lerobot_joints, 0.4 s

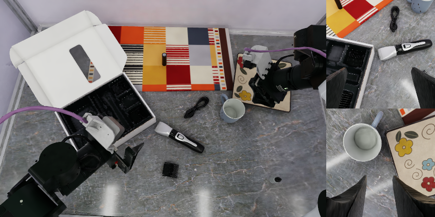R joints 0 110 102 -67 -25 -56, 406 -256 157, 24 43 -87, 86 -50 -1, 35. L joints -36 52 39 -6 3 1, 260 103 213, 73 -61 -32, -64 -77 0, 86. Camera 129 8 757, 35 2 -94, 4 -100 0
{"right_j1.pos": -0.2, "right_j2.pos": 110.2, "right_j3.pos": 102.5, "right_j4.pos": -66.9, "right_j5.pos": -25.1, "right_j6.pos": -55.6, "right_grip.pos": 41, "left_j1.pos": -36.3, "left_j2.pos": 51.6, "left_j3.pos": 38.8, "left_j4.pos": -5.6, "left_j5.pos": 3.4, "left_j6.pos": 1.0, "left_grip.pos": 99}

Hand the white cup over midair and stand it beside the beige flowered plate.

{"right_j1.pos": -0.5, "right_j2.pos": 108.9, "right_j3.pos": 103.0, "right_j4.pos": -66.6, "right_j5.pos": -25.7, "right_j6.pos": -55.9, "right_grip.pos": 41, "left_j1.pos": -36.3, "left_j2.pos": 51.6, "left_j3.pos": 38.8, "left_j4.pos": -5.6, "left_j5.pos": 3.4, "left_j6.pos": 1.0, "left_grip.pos": 100}
